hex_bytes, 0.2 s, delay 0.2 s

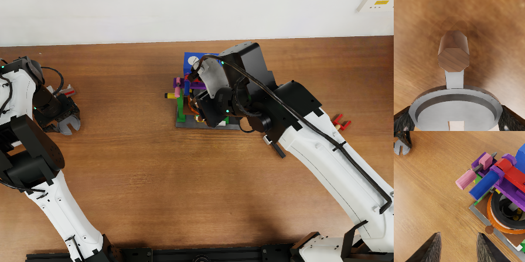R 8 517 281, -57 72 39, 71 18 68, 30. L -414 754 329, 6 99 -8, 77 1 63, 71. Camera 787, 1 93 37, 100 -1 0

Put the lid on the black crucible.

86074B7D38BF79797DB2C7F390873A7919318DFB25
